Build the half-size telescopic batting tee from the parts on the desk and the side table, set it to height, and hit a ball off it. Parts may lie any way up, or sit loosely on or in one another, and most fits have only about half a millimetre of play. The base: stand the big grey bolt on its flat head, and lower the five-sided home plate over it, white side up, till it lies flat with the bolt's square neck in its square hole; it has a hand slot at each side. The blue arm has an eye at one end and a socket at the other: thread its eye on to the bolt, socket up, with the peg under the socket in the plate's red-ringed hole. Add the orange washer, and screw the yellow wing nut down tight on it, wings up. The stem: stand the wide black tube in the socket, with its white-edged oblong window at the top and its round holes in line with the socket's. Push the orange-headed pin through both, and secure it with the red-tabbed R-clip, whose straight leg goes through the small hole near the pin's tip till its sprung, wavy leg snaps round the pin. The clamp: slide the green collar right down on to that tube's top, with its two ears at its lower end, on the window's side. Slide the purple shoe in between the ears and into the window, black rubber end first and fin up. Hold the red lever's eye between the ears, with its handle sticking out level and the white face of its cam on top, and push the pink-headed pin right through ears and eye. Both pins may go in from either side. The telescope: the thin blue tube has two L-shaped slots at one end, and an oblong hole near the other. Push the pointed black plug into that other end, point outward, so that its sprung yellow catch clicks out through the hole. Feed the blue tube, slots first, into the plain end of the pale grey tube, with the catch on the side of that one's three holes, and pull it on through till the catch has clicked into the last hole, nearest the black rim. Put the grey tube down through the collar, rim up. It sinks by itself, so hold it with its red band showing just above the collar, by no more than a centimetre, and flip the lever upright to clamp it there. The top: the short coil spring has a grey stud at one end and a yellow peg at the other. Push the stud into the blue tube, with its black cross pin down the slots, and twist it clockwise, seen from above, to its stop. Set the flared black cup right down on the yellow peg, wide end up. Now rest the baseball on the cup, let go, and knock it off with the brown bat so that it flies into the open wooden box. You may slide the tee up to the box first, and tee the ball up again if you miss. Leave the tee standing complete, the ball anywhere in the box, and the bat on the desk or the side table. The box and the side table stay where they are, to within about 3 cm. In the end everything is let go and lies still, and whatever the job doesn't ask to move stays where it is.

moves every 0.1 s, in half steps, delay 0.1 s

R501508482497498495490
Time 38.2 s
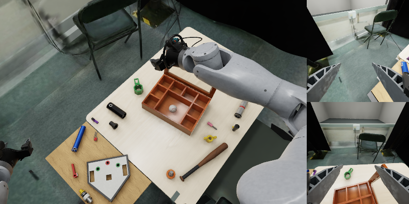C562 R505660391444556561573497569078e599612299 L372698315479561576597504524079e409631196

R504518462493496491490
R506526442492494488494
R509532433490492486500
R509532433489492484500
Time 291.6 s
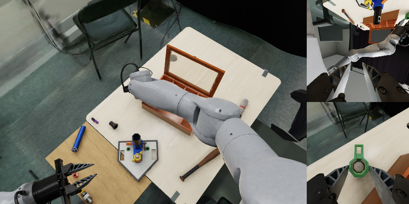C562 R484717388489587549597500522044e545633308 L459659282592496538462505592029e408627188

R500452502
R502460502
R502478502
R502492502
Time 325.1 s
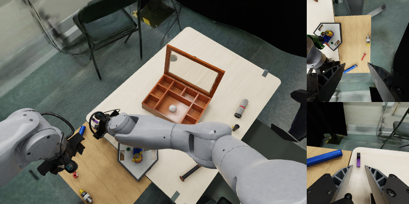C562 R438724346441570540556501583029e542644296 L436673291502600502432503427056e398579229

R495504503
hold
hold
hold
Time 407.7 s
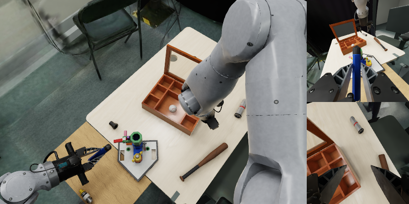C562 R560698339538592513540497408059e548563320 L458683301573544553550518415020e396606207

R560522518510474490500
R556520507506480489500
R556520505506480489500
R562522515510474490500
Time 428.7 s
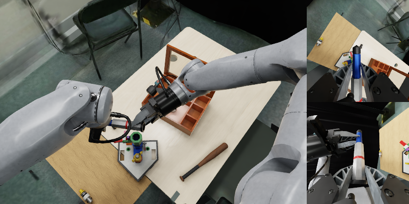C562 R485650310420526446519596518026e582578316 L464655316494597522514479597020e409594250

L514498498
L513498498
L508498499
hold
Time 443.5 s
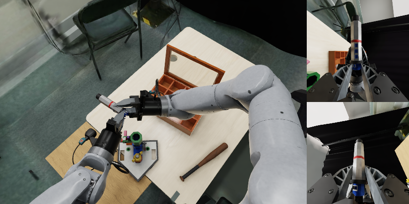C562 R467663333403482485486596478026e567611318 L478664329532526591514404522020e406627214

L534500477
L536500478
L536500478
L535502475
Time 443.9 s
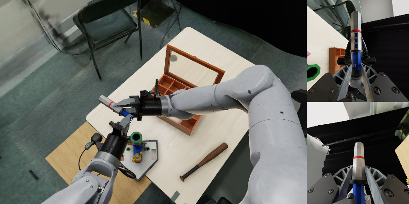C562 R467663333403482485486596478026e567611318 L484663325532526591514404522020e407629214

L532502477
L523502486
L522500488
L520500487
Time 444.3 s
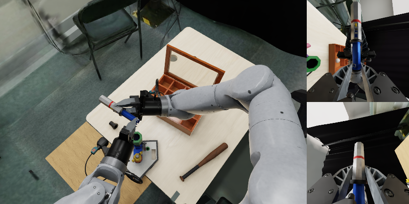C562 R467663334403482485486596478026e567611318 L488663322532526591514404522020e408630214

L521500485
L516500489
L516500491
L516502491
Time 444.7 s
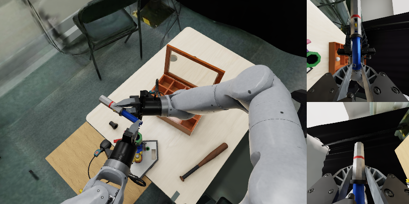C562 R467663334403482485486596478026e567611318 L490663320532526591514404522020e409631214

L516502491
L516500489
L514500492
L511502494
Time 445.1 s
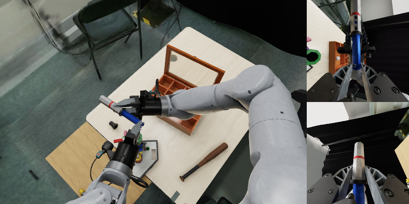C562 R467663333403482485486596478026e567611318 L492663319532526591514404522020e409631214

L509502495
L507502497
L507500497
L507500497
L505500497
L505500497
L505502497
L505502497
L505502497
L505502497
L505502497
L504500499
L504500499
hold
L504500499
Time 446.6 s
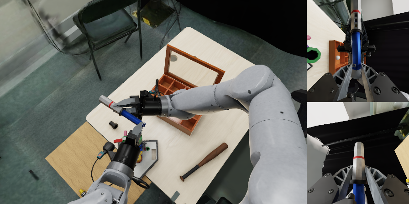C562 R467663334403483485486596478026e567611318 L493663319532526591514404522020e409632214

L505500497
L505500497
hold
hold
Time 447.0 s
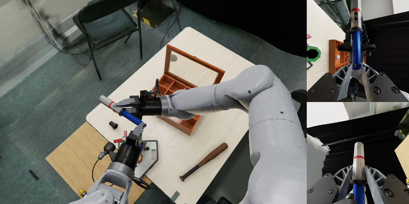C562 R467663334403483485486596478026e567611318 L494663318533526591514404523020e409632214

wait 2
L498500502
L493500503
L491500507
L489500506
L491500507
L491500507
L491500505
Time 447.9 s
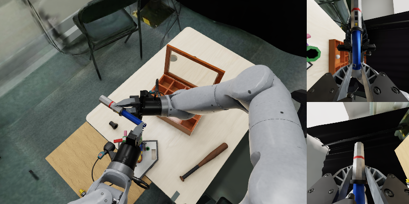C562 R467663334403483485486596478026e567611318 L493663318533526591514404523020e409632214

L493500505
L493500505
L493500505
L493500505
L493500505
L495500503
hold
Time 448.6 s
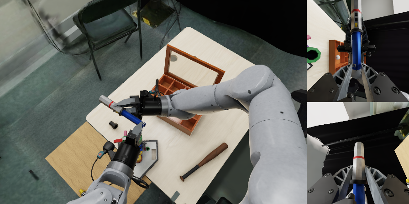C562 R467663334403483485486596478026e567611318 L493664319533526591514404523020e409632214

hold
hold
L498500500500500500514
L498500500500500500512
L498498500500500500508
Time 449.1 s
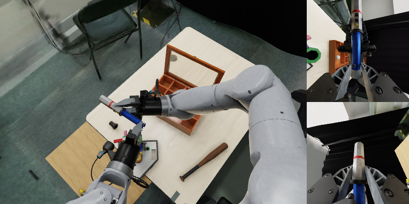C562 R467663334403483485486596478026e567611318 L493664319533526591514404523026e409631214

hold
hold
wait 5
L496496485
L492494474
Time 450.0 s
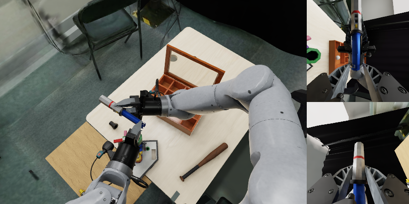C562 R467663334403483485486596478026e567611318 L492663319533526591514404523030e409631214

L490496474
L494498479
L495498481
L495498483
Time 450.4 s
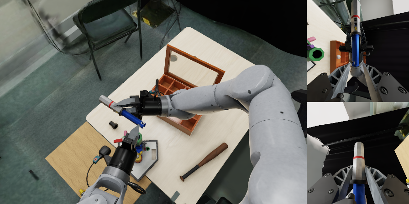C562 R467663334403483485486596478026e567611318 L491662315533526591514404522030e407629210

L495500483
L495500483
L497500483
L496500487
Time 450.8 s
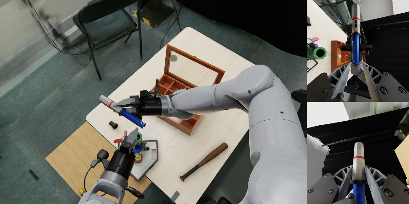C562 R467663334403483485486596478026e567611318 L490661312533526591514404523030e406628208

L499502494
hold
hold
hold
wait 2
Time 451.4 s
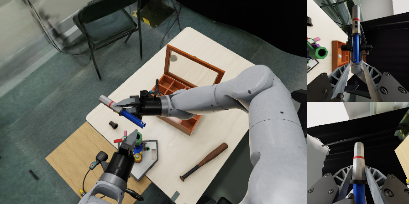C562 R467663334403483485486596478026e567611318 L489661311533526591514404523030e405627206

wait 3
R508500503494502497490 L493508491494502497500
R517502509489504492490 L489516482489506494500
R528504515484506487490 L481538479487508496500
R533502518482508485490 L479558480489508496500
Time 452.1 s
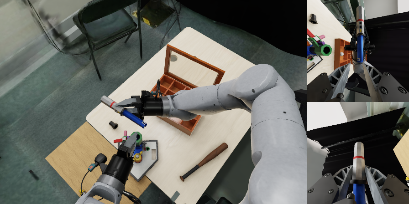C562 R469664334402486488490595472026e570610318 L489664308537530588512405527030e405626204

R533500518482508487490 L479568480487506496500
R535500518482508487490 L481572481487504496500
R535502518480508484490 L484572485490504496500
R535500518482508485490e547482484 L486572485490504498500
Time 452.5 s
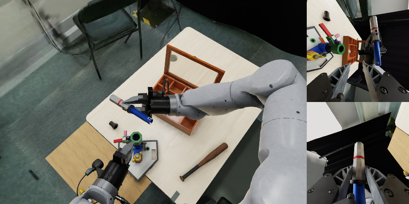C562 R475665337400495494498591459026e577605317 L485676304542535584510406534030e404625202

R541500521478510484490e554480479 L492562488492504499500
R550500527473512481490 L495552491494504497500
R553506521477510482490 L497532493
R528496515489508492490 L498512498
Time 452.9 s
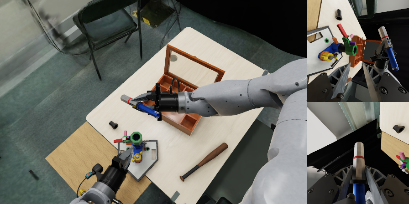C562 R483667341400508500507583445026e587602313 L484688302544538581510408538030e405626201

R517500509489508494490e569586414
R530514505490510490490e569610384
R535516508484510487490e544678327
R539516511482508487490e500716299
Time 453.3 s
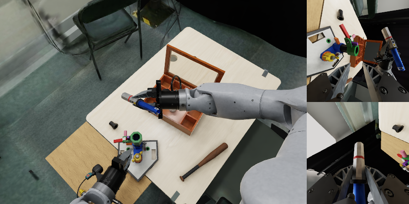C562 R482665341401510500508581442026e595613302 L484689302544538581510408538030e405627202

R558516516471516479490e453740265
R592526530461528469490e417738250
R628538536450538461490e428692267
R649550542451542465490e435646296
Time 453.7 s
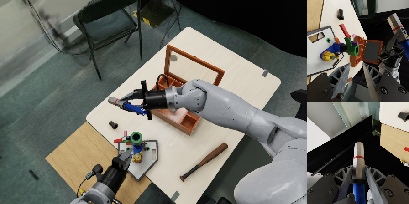C562 R472661337401516493516578440026e591633288 L484689302545538581509408538030e405627202

R647554529458536473490e445602334
R615548505458530475490e461560384
R545522483465522482490
R501502472470512483490
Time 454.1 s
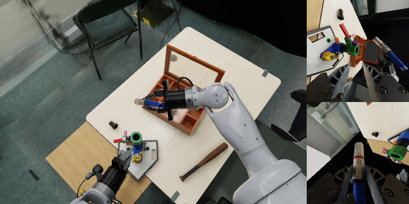C562 R492669341406535506516557419026e583650265 L484689302545538581509408538030e405627202

R494504464471510479490e479514478
R487506455471510477490e468520476
R476498451473512481490
R474500449473510481490
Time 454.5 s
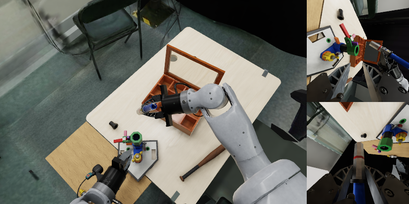C562 R491671334414551505515535408026e580652262 L484689302545538581509408538030e405627202

R475504445471508481490
R477502447471508479490e488504508
R483498469484504487490e490504509
R482494475487502492490
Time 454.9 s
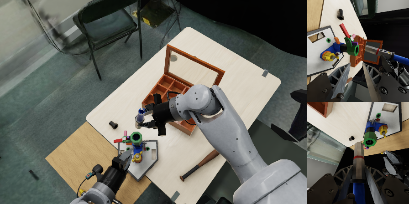C562 R487672324423563500512514402026e579653262 L484689302545538581509408538030e405627202

R487502471484506489490
R486500473488504490490
R491506482491502492490
R494512487493500495490e508494512
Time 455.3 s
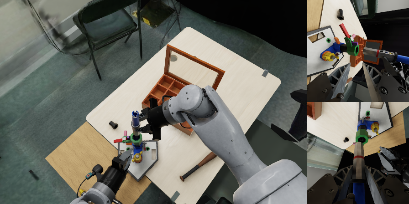C562 R484673320427568496508503400026e578653264 L484689302545538581509408538030e405627202

R496514489494500497490e510494510
R499510496
R500510498
R500512498
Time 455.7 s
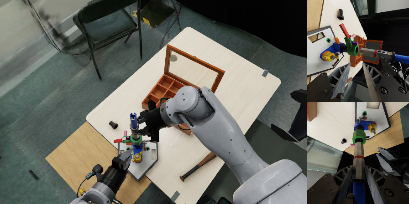C562 R484675318428569494508500400026e579652265 L484689302545538581509408538030e405627202

R498516498
R499518496
R499512496
R501506496
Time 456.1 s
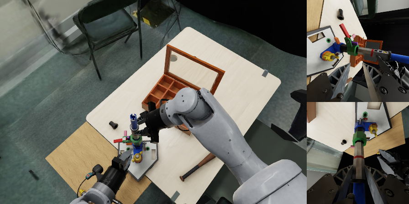C562 R484678318428569495508500400026e579653264 L484689302545538581509408538030e405627202

hold
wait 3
R498502500498502498490
R498504500
R496504499500502498490
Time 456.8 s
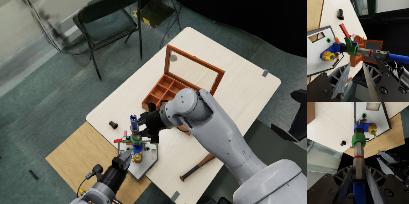C562 R484679318429570494507499400026e579653264 L484689302545538581509408538030e405627202

R498502502501502496490
R498504500
R498504502
R500506502
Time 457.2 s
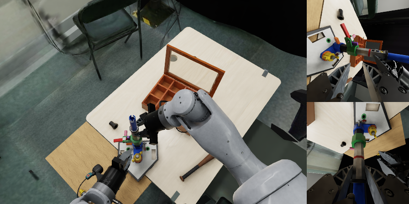C562 R483680318430571495506499400026e578653264 L484689302545538581509408538030e405627202

R500506500
R498506500
R498508500
R500504500
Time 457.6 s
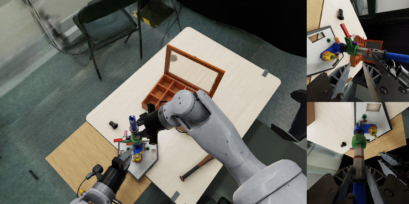C562 R483681318430571495506500400026e578653264 L484689302545538581509408538030e405627202

hold
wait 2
R500508498
R500516498
R500518498
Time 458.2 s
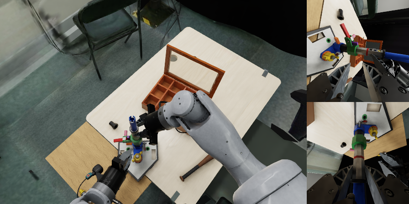C562 R483682318430571495506500400026e578653263 L484689302545538581509408538030e405627202

R500518500
R500518500
R500520498
R500518498
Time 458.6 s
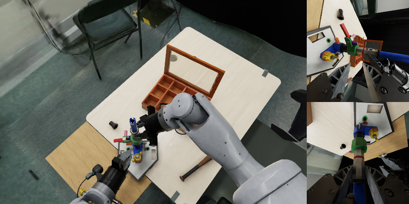C562 R483685318430571495506500400026e578653262 L484689302545538581509408538030e405627202

R500518498
R500512500
R500512500
R500514500
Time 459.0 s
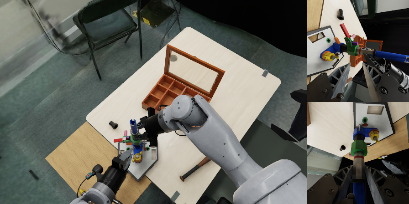C562 R483688318430571495506500400026e577653261 L484689302545538581509408538030e405627202

R500512498
R500506498
hold
hold
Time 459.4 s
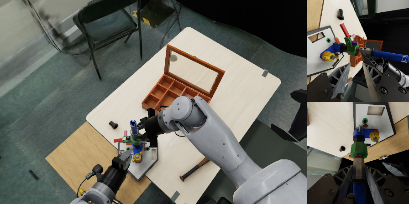C562 R483689318430571495506500400026e577654261 L484689302545538581509408538030e405626201

hold
R500504500 L497502495503504505505
L493504491507508509505
L484510485512514514500
L481514482517520519500
L475518480519520521500
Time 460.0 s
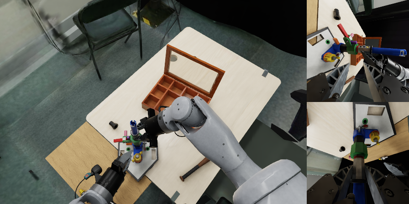C562 R483690318430571495506500400026e577654261 L483689300549536580519407530035e404625201

L475516478519522521500
L475516478516522523500
L473516479518522523500
L475516480519522521500
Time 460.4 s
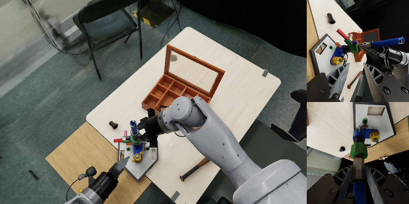C562 R483690318430571495506500400026e577654261 L479692296556533576537408512035e403622200

L475518480518522523500
L477516482518522523500
Re495504493 L476516486519522521500
Re495504493 L475516492519522521500
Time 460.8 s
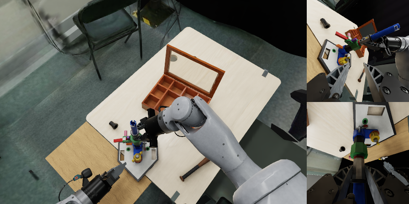C562 R483690318430571495506500400026e577654261 L475695292564532570552415492035e402620201

L476516496520522524500
L480512501521522522500
L481512505519522521500
L480514511521522522500
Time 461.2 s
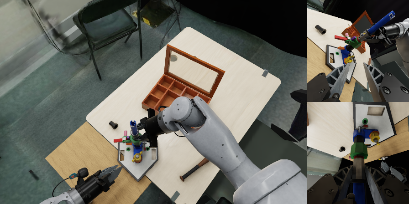C562 R483690318430572495506500400026e576654260 L471698291570533564561426471035e401619203

L482512513521524522500
L481514517521524522500
L480512523521522522500e505508521
L481512527521522522500e506510525
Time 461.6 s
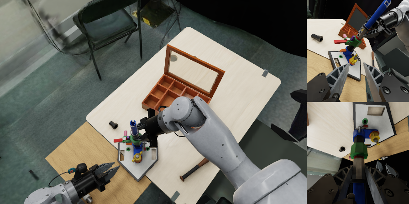C562 R483690318430571495506500400026e576654260 L468700293575536556565442450035e401619208

L482510533519522521500
L483512540521522522500
L482510544523524522500
L483512540521524522500
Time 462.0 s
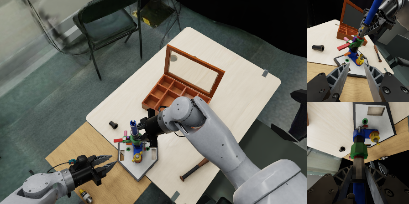C562 R483690318430571495506500400026e576654260 L464703299578540549563461433035e403621215

L482512544521522522500
L483512542519522521500
L486510536517520519500
L489506527512514512500
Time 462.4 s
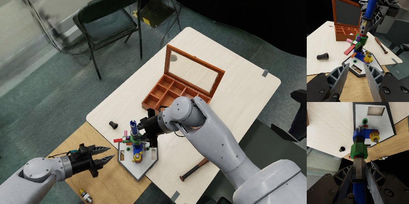C562 R483690318430571495506500400026e576654260 L461706307578546542555480419035e405622224

L493506519510512510500
L491508519510512512500
L493506517509510510500
L493504515507508507500
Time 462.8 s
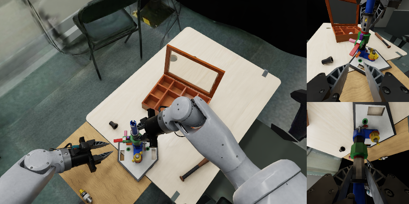C562 R483690318430571495506500400026e576654260 L459707311578549539549491413035e407622229

L496504510505508507500
L496502511507508507500
L496502513507508507500
L494504511505508507500
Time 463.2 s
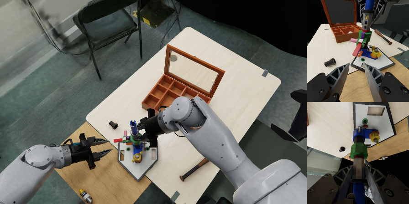C562 R483690318430571495506500400026e576654260 L458708314578551537545497411035e408622232

L497502506504504503500
hold
hold
hold
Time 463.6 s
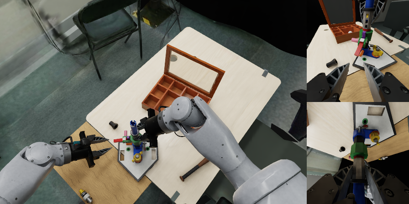C562 R483690318430571495506500400026e576654260 L458708315578552536542499409035e409622234

L514502502500500502494
L529502507500498502494
L537502506498498500489
L534504506498500500489
L524500504500500500489
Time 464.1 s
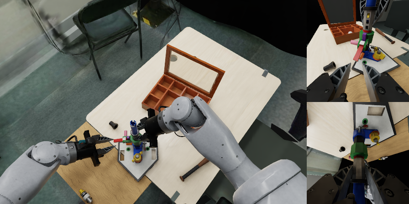C562 R483690318430571495506500400026e576654260 L462709316577553537544499410025e410622235

L518494501500500500489
L502484498500502500490
L488474498500500502492
L484468501500500502494
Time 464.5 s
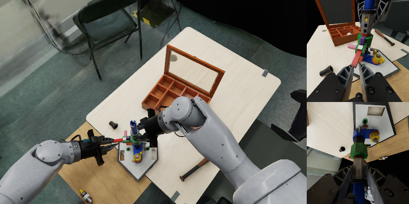C562 R483690318430571495506500400026e576654260 L465707316577553537544499410009e409622235

L491464503500500500495
L497464504
L500462502
L504464503
